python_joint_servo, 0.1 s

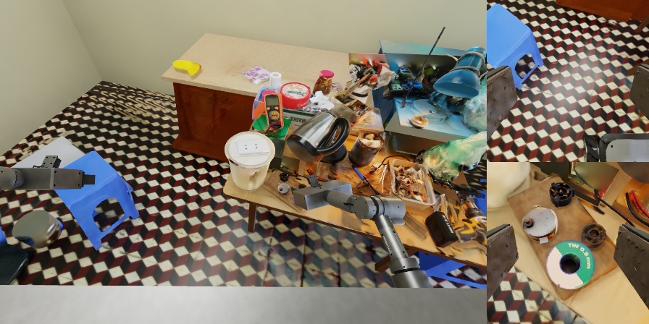R joints 91 -118 -83 -97 8 50 -17, 540 -217 118, 66 20 -72, 30 -95 0, 67. L joints 93 112 -86 -136 6 94 -13, 441 443 295, 57 0 -82, 1 -100 0, 78. Torso joints 199. Base. Camera 85 0 800, 64 -1 -77, 0 -100 1
right.servo_j([1.583, -2.052, -1.456, -1.701, 0.141, 0.877, -0.292])
right.gripper.move(0.067)
left.servo_j([1.627, 1.947, -1.507, -2.375, 0.113, 1.640, -0.223])
left.gripper.move(0.078)
torso.move(0.199)
base.move(0.000, 0.000, 0.000)

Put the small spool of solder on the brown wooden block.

right.servo_j([1.592, -2.041, -1.459, -1.832, 0.112, 1.063, -0.241])
right.gripper.move(0.075)
base.move(0.000, 0.000, -0.001)
